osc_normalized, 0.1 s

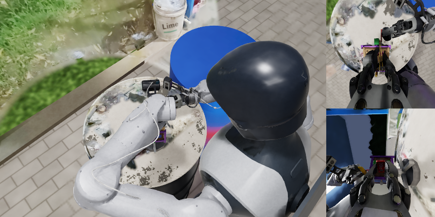R 453 -50 131, 41 91 4, 0 5 -100, 22. L 404 4 220, 39 -30 -87, -63 -78 -1, 8. Camera -13 398 1192, 36 -37 -86, -72 -70 0

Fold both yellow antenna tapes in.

[-0.009, 0.008, 0.000, 0.000, 0.000, 0.000, 1.00, 0.000, 0.000, 0.000, 0.000, 0.000, 0.000, 0.87]
